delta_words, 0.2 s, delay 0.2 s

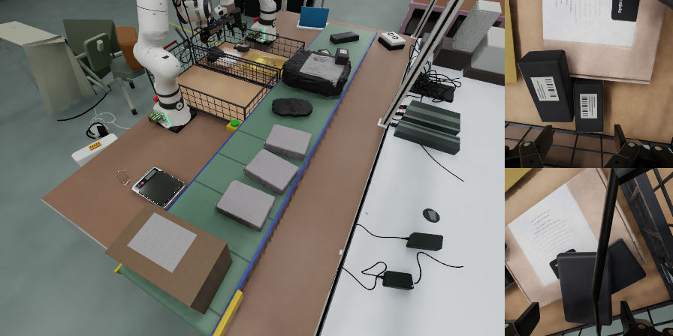R -266 724 1577, 9 98 17, -80 17 -57, 90. L -109 731 1708, 7 99 12, -93 2 36, 72. Camera 872, -1 80 60, 100 1 0

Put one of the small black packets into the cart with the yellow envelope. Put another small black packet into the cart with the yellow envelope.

R right 27 up 65 near 48 ccw 3 tipright 1 open 1 L right 28 up 68 near 27 tipaway 0 close 1
